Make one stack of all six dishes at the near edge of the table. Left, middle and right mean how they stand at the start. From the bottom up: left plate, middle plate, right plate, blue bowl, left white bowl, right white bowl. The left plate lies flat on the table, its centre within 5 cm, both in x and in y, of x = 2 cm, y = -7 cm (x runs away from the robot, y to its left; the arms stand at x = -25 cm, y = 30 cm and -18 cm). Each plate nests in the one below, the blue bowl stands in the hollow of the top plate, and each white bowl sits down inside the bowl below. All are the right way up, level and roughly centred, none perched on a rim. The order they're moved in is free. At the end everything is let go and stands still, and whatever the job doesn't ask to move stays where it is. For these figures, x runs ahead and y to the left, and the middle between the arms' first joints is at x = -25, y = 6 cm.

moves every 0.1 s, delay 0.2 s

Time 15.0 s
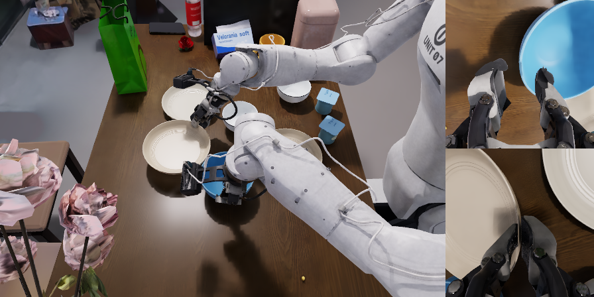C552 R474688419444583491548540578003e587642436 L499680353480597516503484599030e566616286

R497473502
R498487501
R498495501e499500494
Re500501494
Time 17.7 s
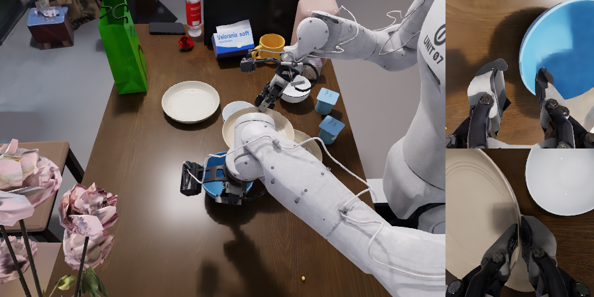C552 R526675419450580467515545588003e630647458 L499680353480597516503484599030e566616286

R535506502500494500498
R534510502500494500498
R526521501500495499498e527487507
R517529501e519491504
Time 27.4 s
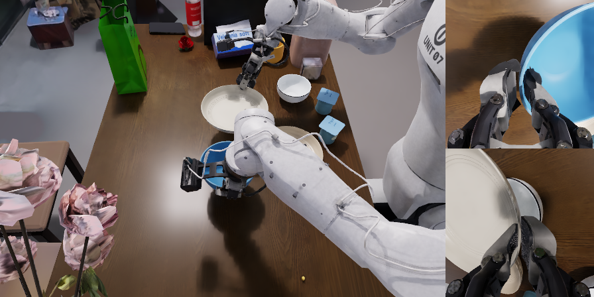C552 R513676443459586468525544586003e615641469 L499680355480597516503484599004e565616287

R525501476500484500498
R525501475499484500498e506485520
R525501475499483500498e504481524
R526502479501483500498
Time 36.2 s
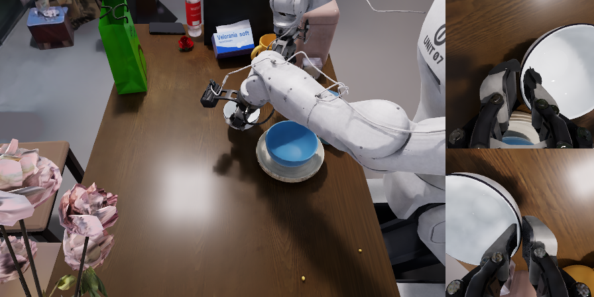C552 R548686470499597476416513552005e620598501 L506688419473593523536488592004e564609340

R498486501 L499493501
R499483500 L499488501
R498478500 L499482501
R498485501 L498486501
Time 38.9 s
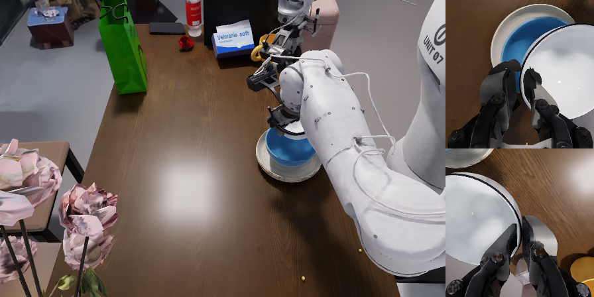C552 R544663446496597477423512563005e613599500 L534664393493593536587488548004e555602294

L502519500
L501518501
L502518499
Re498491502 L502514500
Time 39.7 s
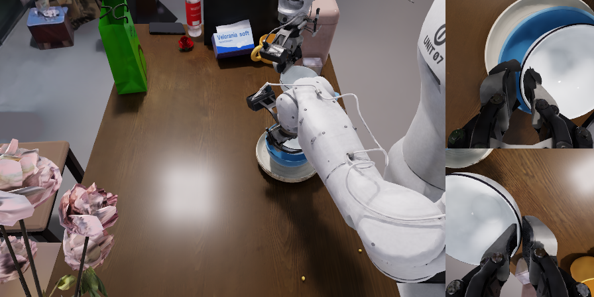C552 R543663446496597477423512563005e613596501 L535678392494593535587487548004e558608294

L501509500
L501509501
L501508501
L501504501500500500514
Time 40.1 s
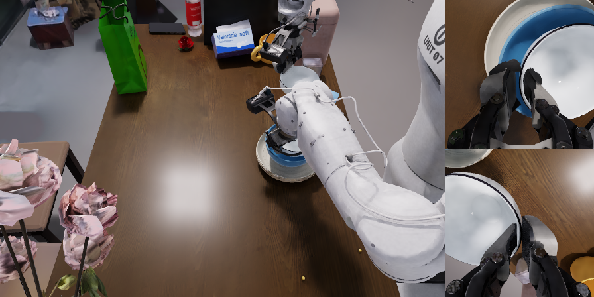C552 R544663446496597477423512563005e613596501 L535680392494593535587488548004e558609295

L501502501500500500510
L501501501500501500506
hold
hold
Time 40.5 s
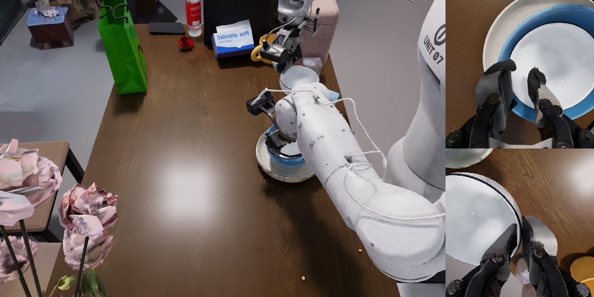C552 R544663446496597477423512563005e613596501 L535682392494593536587487548013e559609295

hold
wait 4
L499490499
L498479498
R498500490500502500496 L494472492501498501510
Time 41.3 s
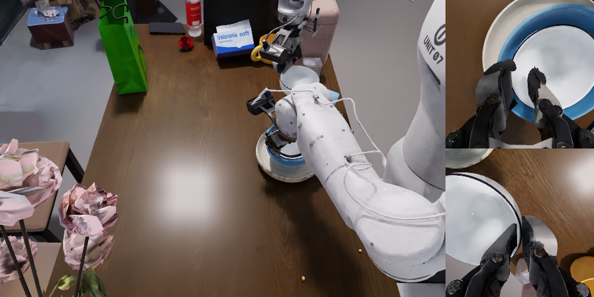C552 R544663446496597477423512563005e613596501 L535681392494593535587487547013e558609295

R496499479500504500496 L492471485501497502510
R496498470499503500496 L492477477501496502523
R495498467500503500496 L492482474502495502519
R495498466500504500496e477510491 L492486472502494502528
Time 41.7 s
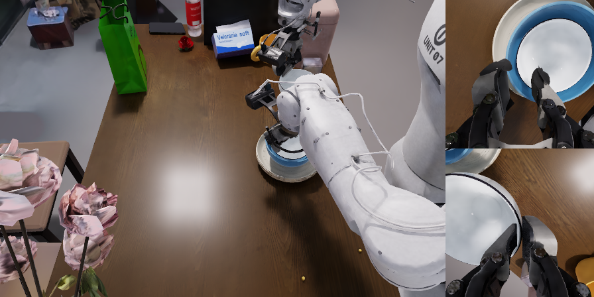C552 R543663441495597477426512566005e610599499 L533672388492593536586488549025e558605290

R495497464499504500496e476506491 L492486472502494503519
R494497467500503501496 L493487472502494502528
R494497466500503501496 L493487472502495502519e515500475
R496498465500504500496 L492487472502495502528e516500476
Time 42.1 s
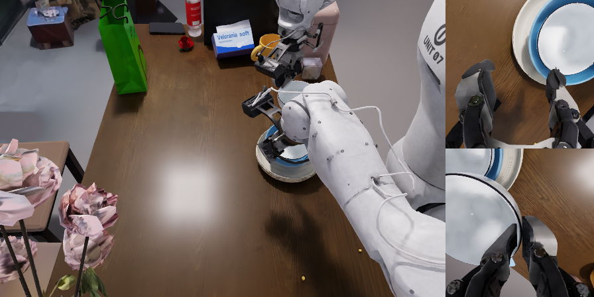C552 R540662428494597477431512572005e601604495 L530666377486592537582490556059e562602278

R495499465500503500496e473502486 L493488472502494502519
R495505467499503500496e475499487 L493487472501494502528
R494510471500504501496 L494487472501494502519
R497521480 L494488475502495502524
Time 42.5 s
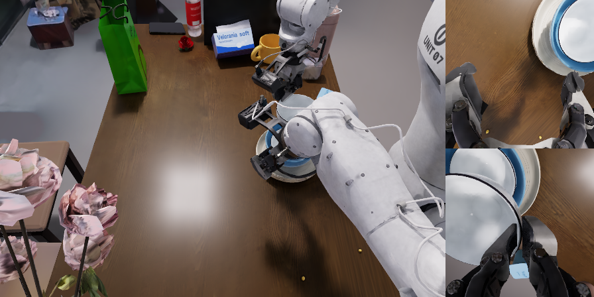C552 R539662414492597477436513576005e592608489 L526661365480590538578491562092e568601268

R499526489 L495490480502496502515
R501521497e495495499 L497494487501498501508
R501516498e495492501 L499497495
R499514502
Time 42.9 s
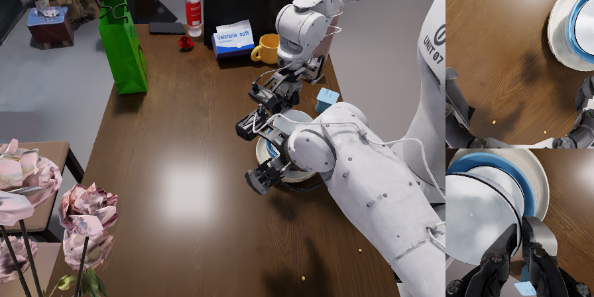C552 R537670407491597477438512578005e587611486 L524657356475589538574492567119e573598261

R499515502
R500513501
R501511500
R501506499e496493500
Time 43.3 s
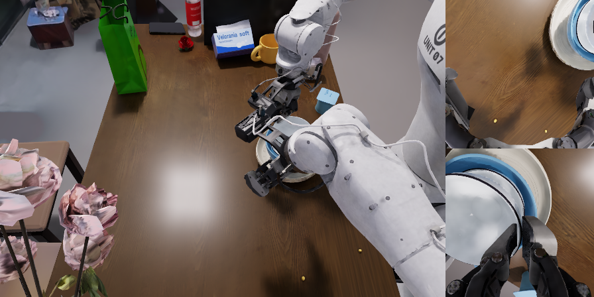C552 R537675407490597478438512578005e586609486 L523657355475589538574492567119e573598260

R501506499e495492501
R498506502
R499507502
R500508500
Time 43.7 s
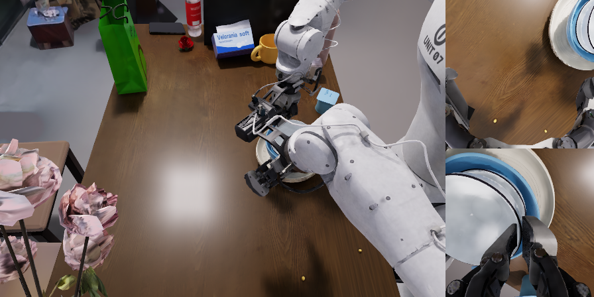C552 R537678406491597477438512577005e586608486 L523657355475589539574492567119e573598260

R500506500
R501503500500500499514
R500501500500500500514
R500501499500500500511
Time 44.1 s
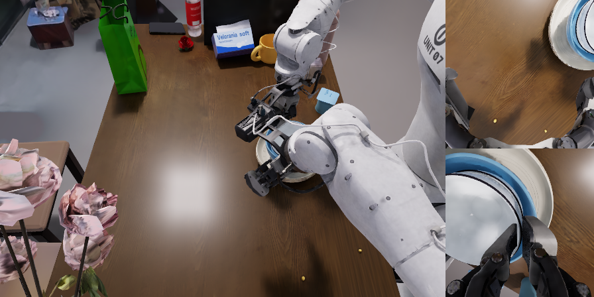C552 R537680407491597478438512578006e586608486 L523657355475589539574492567119e573598260

hold
hold
hold
hold
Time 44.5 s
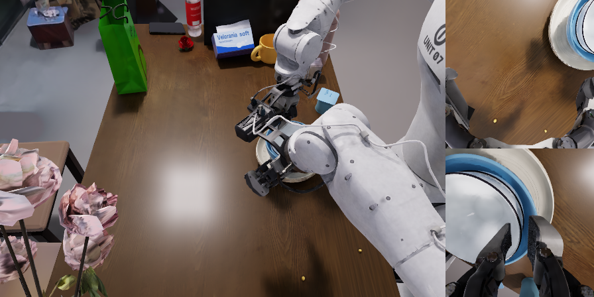C552 R537680407491597478438512578018e586608486 L523657355475589539574492567119e573598260

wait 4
R499490502
R499479503
R494464508500500501529
R491456513500500501529
R486454519500500501540
R486456523500500501540e503472512
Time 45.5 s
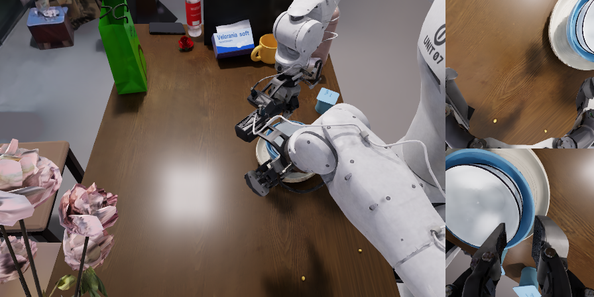C552 R537671409492597478439513578036e586605487 L523657355475589539574492567119e573598260

R487464520500500501540e503474510
R489473517500500502540
R495486508500500501534
R498495504500501500520
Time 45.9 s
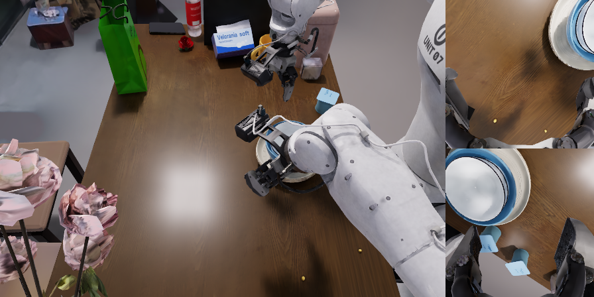C552 R532655417492597478438512578093e587596491 L523657355475589539574492567119e573598260

R500499500500500500507
hold
hold
hold
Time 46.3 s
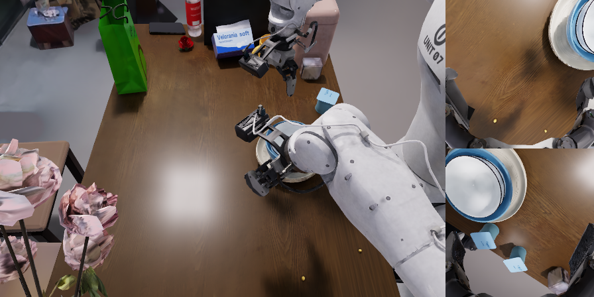C552 R531653418491597478438512578119e587595492 L523657355475589539574492567119e573598260

hold
hold
hold
hold
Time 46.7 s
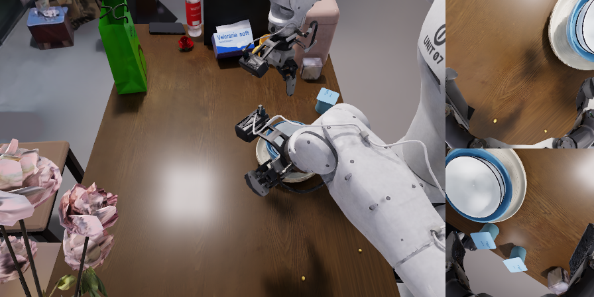C552 R531653418491597478438512578119e587595492 L523657355475589539574492567119e573598260

hold
hold
hold
hold
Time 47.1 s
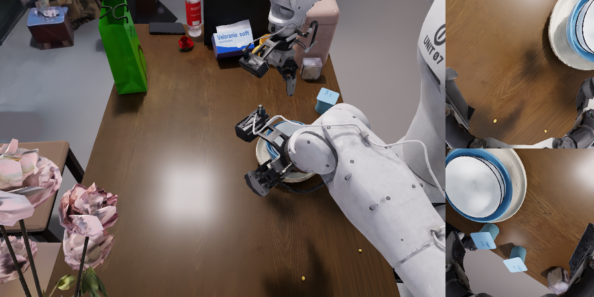C552 R531653418491597478438512578119e587595492 L523657355475589539574492567119e573598260

hold
hold
hold
hold
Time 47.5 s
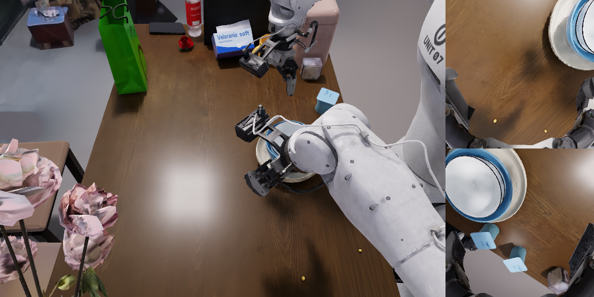C552 R531653418491597478438512578119e587595492 L523657355475589539574492567119e573598260

done
